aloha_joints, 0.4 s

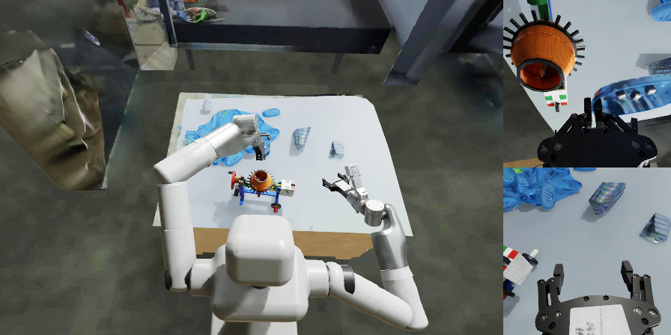R joints -33 59 35 -124 63 40 11, 437 -321 237, 81 35 -47, 38 -92 -2, 69. L joints -120 8 122 -63 117 -33 63, 510 -18 283, 8 -26 -96, 99 -7 10, 4. Camera -122 19 1243, 51 1 -86, 3 -100 1
[-2.100, 0.132, 2.135, -1.100, 2.038, -0.573, 1.105, 0.06, -0.576, 1.037, 0.608, -2.157, 1.103, 0.696, 0.194, 0.99]

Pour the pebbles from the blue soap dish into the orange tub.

[-2.198, 0.146, 2.022, -1.319, 1.782, -0.947, 0.807, 0.00, -0.576, 1.037, 0.608, -2.157, 1.103, 0.696, 0.194, 1.00]
